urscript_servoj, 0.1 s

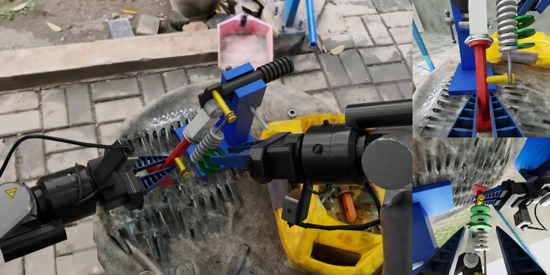R joints -42 -31 -4 -97 -75 92 87, 461 -70 163, 24 76 -61, -63 60 50, 51. L joints -31 43 -37 -87 -50 -26 -3, 483 27 64, 50 -85 -19, -86 -51 0, 16. Camera 94 1 849, 50 -5 -87, 3 -100 7
servoj([-0.7255, -0.5388, -0.0616, -1.6858, -1.3059, 1.6036, 1.5136]) # right
rq_move(127) # right
servoj([-0.5430, 0.7584, -0.6478, -1.5209, -0.8727, -0.4542, -0.0557]) # left
rq_move(215) # left

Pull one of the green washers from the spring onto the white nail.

servoj([-0.7304, -0.5587, -0.0139, -1.6609, -1.3310, 1.5569, 1.5109]) # right
rq_move(193) # right
servoj([-0.5432, 0.7621, -0.6539, -1.5213, -0.8770, -0.4488, -0.0592]) # left
rq_move(255) # left
